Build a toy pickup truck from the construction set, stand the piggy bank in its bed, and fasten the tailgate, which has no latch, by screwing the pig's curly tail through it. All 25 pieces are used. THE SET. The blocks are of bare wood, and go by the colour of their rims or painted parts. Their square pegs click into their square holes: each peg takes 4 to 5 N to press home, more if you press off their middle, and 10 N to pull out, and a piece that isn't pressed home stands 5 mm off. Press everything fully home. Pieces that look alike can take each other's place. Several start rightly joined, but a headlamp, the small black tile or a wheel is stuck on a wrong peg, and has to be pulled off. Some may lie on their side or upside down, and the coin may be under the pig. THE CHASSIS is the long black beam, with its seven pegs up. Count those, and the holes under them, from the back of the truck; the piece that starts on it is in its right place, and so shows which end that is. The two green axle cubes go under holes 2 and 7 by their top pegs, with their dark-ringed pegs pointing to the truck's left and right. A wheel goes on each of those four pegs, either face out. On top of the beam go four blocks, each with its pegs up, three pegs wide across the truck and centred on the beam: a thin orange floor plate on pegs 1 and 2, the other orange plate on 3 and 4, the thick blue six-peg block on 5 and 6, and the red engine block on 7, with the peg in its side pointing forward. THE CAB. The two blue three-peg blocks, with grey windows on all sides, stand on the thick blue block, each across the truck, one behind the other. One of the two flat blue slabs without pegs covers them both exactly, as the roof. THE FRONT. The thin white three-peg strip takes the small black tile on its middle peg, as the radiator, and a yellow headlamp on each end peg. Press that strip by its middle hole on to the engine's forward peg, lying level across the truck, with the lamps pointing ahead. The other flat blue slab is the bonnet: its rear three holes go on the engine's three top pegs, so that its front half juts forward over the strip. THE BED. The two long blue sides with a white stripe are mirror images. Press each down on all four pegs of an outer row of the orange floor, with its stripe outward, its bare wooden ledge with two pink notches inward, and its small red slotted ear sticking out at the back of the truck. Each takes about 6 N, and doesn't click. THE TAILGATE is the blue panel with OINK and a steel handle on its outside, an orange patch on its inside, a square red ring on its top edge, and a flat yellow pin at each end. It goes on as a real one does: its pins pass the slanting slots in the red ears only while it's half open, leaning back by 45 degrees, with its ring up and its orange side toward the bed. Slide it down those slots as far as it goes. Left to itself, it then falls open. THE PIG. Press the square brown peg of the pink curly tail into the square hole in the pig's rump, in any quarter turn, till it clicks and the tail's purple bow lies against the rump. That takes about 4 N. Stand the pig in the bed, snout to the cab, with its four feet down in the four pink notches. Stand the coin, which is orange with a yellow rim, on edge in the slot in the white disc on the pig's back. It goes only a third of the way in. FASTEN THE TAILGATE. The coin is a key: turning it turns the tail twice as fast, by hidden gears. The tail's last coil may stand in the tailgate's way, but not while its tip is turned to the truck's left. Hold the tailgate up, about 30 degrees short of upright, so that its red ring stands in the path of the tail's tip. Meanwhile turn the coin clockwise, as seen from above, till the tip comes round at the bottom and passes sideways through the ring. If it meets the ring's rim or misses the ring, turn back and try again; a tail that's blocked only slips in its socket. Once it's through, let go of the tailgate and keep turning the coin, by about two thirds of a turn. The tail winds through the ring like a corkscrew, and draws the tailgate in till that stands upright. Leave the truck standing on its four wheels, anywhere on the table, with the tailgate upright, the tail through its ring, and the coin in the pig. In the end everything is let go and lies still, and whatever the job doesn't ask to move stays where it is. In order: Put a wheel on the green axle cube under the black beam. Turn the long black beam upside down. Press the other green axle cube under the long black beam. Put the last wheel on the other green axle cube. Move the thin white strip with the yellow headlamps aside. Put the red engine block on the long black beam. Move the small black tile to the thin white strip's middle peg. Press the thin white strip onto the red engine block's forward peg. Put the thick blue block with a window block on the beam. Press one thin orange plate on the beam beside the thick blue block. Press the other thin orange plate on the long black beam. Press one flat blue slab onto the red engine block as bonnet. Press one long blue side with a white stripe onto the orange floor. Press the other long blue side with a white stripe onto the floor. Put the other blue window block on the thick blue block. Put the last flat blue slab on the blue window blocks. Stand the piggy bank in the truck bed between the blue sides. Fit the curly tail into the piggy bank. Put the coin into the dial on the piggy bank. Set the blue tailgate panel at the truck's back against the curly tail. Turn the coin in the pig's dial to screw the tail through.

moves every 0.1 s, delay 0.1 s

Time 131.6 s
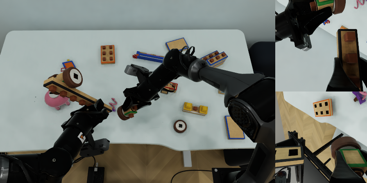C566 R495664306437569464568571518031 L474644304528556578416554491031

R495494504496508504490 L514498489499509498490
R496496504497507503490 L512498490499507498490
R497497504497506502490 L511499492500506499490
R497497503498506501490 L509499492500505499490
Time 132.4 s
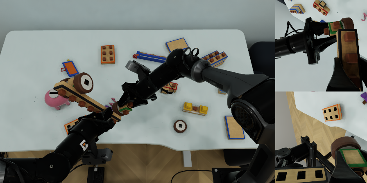C566 R492660308429563468564576507031 L481644299541557571418557501031

R500501501499503500490 L504499497
R501502501 L502498499
R501502501 L501498500
R501503501 L501499499
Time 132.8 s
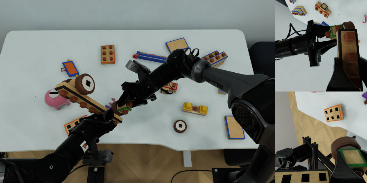C566 R492660308428562468564577506031 L481644298542557570419558501031

R501503502
R501503501
R501503501
R501503501
R501503502
R501502502
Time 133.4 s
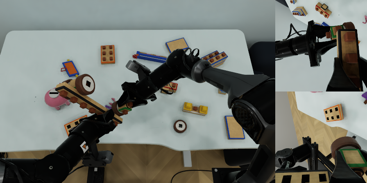C566 R492660308428562469564577506031 L481644298542557570419558502031

R501502501
R501502501
R501502501
R501502501
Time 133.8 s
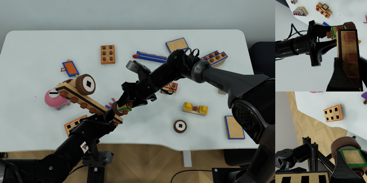C566 R492660308428562469564577505031 L482644298543557570419558502031

R501502501
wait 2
R495493503497506504490
R490484506493512508490
R486478499492515510490
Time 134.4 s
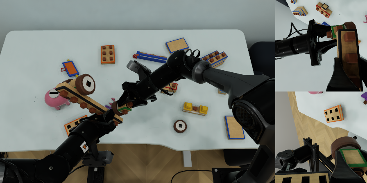C566 R491658308425559471562579499031 L481644298543557570419558502031

R485476491491515511490
R490484490494510507490
R493492493497504504490
R496498496
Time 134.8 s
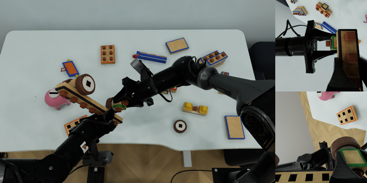C566 R488652308416550479553583484031 L481644298542557571419558502031

R497500497
R498500496
R498500496
R498501496
R498500496
R498500496
R498500496
R498500496
R498500496
R498500497
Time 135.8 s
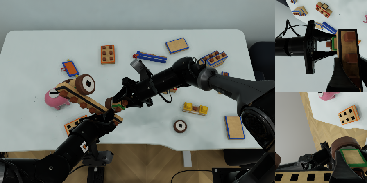C566 R487652307416550479553583484031 L481644298542557571419558502031

R499500498
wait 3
R499499496
R498499494
R498499494
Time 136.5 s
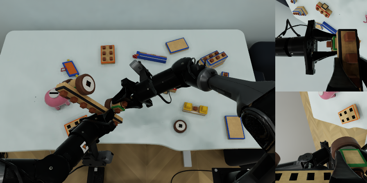C566 R487652306416550478553583485031 L481644298542557571419558502031

R498499494500499500490
R498499493
R499499494
R499500497
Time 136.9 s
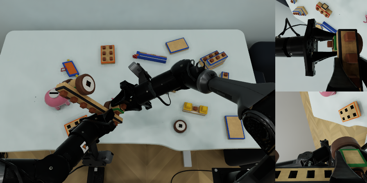C566 R486652304416550477553583486031 L481644298542557571419558502031

hold
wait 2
R500500498
R500500497
R500500495
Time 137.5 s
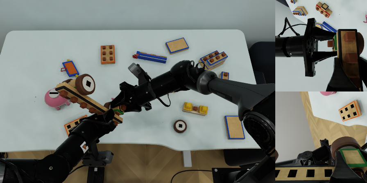C566 R486652303416550477553583486031 L481644298542557571419558502031

R499499495500499499490
R499499497
R500500498
hold
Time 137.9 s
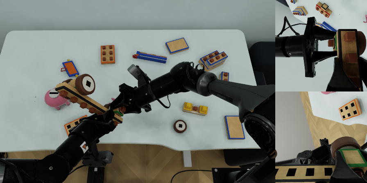C566 R486652302416550477554583486031 L481644298542557571419558502031

hold
R500499496 L499499502
R500499493499498500490 L498498503501499501490
R500499491499497500490 L498497503502499501490
R500499489499496500490 L498496503
R499499486498496500490 L497496504502498500490
R499498484498495501490 L496496505503498501490
R499498481497494501490 L495495506503497501490
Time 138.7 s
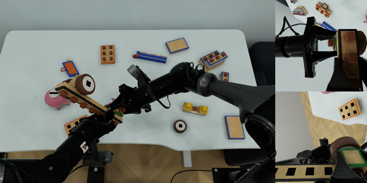C566 R486652301417550477554583486031 L481644298542557571419558502031

R499498479497494501490 L495495507503497501490
R499498476496493501490 L494495508503497501490
R499498474496492501490 L494494508504496501490
R499498475496492501490 L494494508504496501490
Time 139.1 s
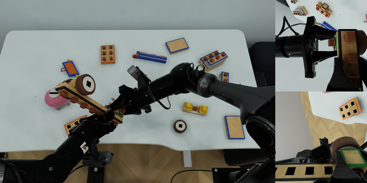C566 R486651301417550477554583487031 L482643298543556571419558503031

R499498474495492501490 L493494509504496501490
R500498471495491501490 L492493510504496501490
R500497469495490501490 L491493511505496502490
R500497466494489501490 L490492512505495502490
